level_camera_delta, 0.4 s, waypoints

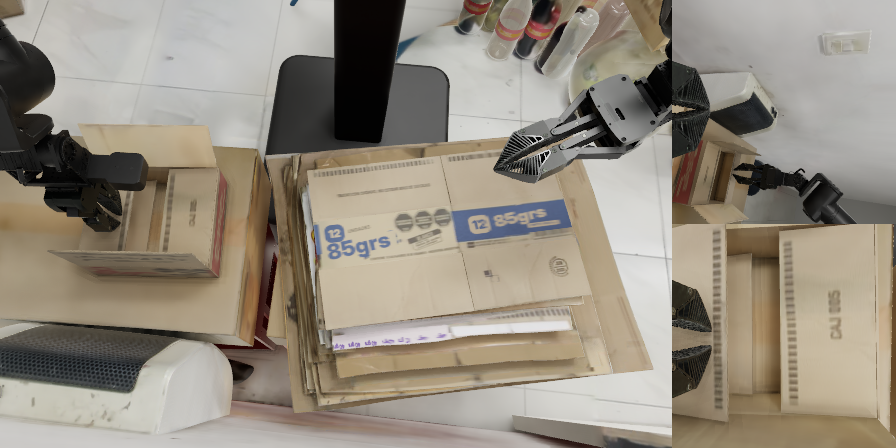R -395 823 298, 1 100 -1, -2 -1 -100, 14. L 201 538 258, -91 24 -34, -36 -1 93, 0. Camera 944, 0 95 33, 100 0 0

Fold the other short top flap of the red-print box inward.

R504524504501500500501 L500500500
